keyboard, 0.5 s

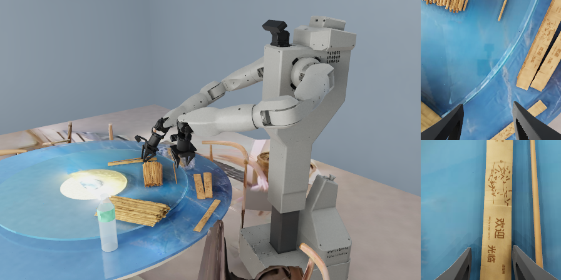R -368 842 2002, -50 84 -20, -35 1 94, 40. L -128 704 1610, -11 97 22, 88 -1 47, 48. Base. Camera 891, 0 34 94, 100 0 0

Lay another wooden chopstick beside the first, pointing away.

R> d14 r55 s13 i1 q9 l1 x13 L> d40 f7 s42 k4 e12 l2 x1
